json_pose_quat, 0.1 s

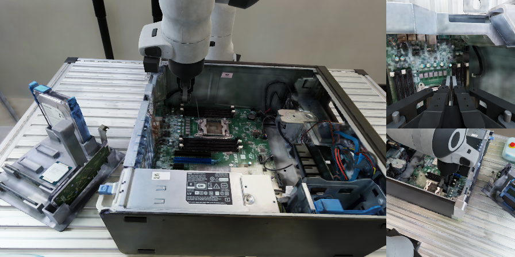R 309 11 109, -26 -7 -96, -92 -29 27, 1. Camera 753 162 459, -69 -19 -70, -32 95 5
{"arm": {"position": [0.309, 0.011, 0.109], "rotation": [0.107, 0.798, -0.587, -0.085], "gripper": 0.001}}

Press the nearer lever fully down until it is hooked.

{"arm": {"position": [0.299, -0.005, 0.106], "rotation": [0.131, 0.801, -0.576, -0.095], "gripper": 0.000}}
